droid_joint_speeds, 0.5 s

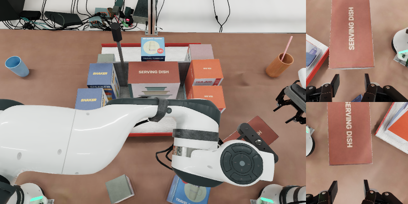R joints 54 -60 -46 -156 -30 103 -88, 296 -482 276, -10 14 -98, 84 55 -1, 53. L joints -62 37 -27 -82 32 131 -42, 138 -260 264, 18 -33 -93, -84 -54 2, 50. Camera 23 10 926, 44 -1 -90, 0 -100 2

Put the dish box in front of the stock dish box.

[-0.02, 0.06, -0.06, -0.06, -0.05, 0.11, 0.00, 0.42, -0.02, 0.03, 0.03, -0.04, 0.03, 0.07, -0.03, 0.44]
